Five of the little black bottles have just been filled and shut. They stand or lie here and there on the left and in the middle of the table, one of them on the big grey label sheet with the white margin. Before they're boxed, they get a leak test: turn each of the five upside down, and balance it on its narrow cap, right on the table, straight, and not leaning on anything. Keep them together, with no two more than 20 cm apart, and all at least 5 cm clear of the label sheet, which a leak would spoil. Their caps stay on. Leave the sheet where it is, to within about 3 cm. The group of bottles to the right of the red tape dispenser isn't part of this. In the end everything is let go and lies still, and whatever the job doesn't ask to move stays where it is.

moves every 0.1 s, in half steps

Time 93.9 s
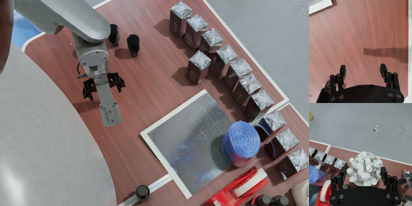C567 R593665270554556562575502434070e488661217 L468720348500600501405500470069e406624386

L514506455488498498500
L522508441483496493500
L525510429479496493500
L512506454486498497500
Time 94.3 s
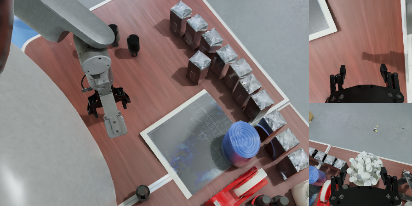C567 R593665270554556562575502434070e488661217 L472721337503599490405500468069e407628384

L514506455487498495500
L521510438481496494500
L523512428479496493500
L512506459489498496500
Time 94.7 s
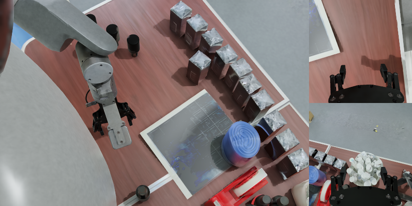C567 R593665270554556562575502434070e488661217 L476723326508597479406501466069e407632381

L510506458484496496500
L520508440475494491500
L513508452482496495500
L510508458481496494500
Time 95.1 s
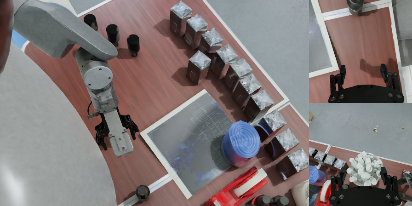C567 R593665270554556562575502434070e488661217 L479724315514593465407500463069e406635378

L519506451472494489500
L512510454469492489500
L511508460470492488500e472516477
L509508468470492488500e472514480
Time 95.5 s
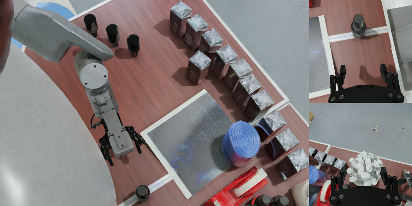C567 R593665270554556562575502434070e488661217 L482725306525581446409501459069e402638375

L506508469469492489500
L506508478472492489500
L506506481473492487500
L504506484471492486500
